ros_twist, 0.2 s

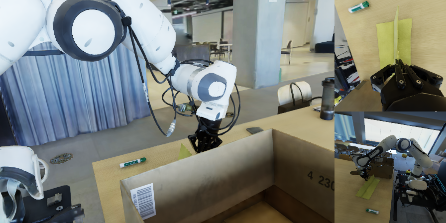R 641 182 107, -26 6 -96, 96 -10 -27, 9. Camera 277 -449 543, 35 88 -33, 92 -39 -6

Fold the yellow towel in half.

twist: {linear: {x: 0.033, y: 0.001, z: -0.084}, angular: {x: -0.01, y: 0.00, z: -0.01}}
gripper: {position: 0.000}
